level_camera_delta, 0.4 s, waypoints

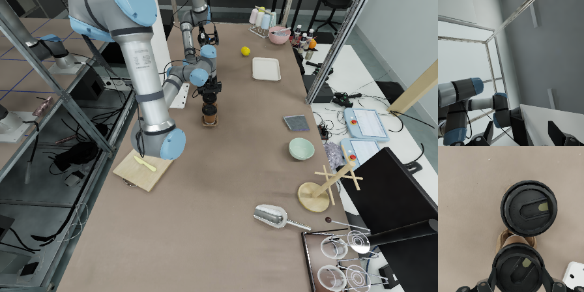R -52 775 917, -3 99 15, -98 0 -19, 73. L -96 510 1152, -1 -65 -76, -17 -75 64, 87. Camera 914, 1 82 57, 100 -1 0

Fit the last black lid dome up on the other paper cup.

R499508506484500497471 L500500499500500499501
